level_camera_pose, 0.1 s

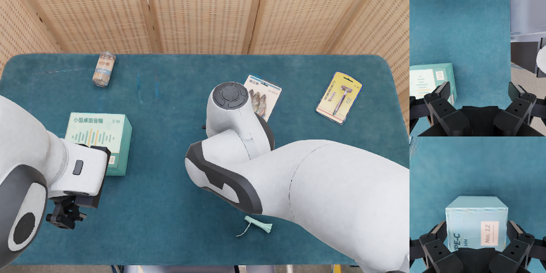R 56 797 271, 0 100 0, -5 0 -100, 85. L -228 567 103, 0 100 -3, -10 -3 -99, 85. Camera 859, 1 93 37, 100 -1 0
R514699318500600500495500400085 L443642276500600497490497401085

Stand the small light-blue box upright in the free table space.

R514699318500600500494500400081
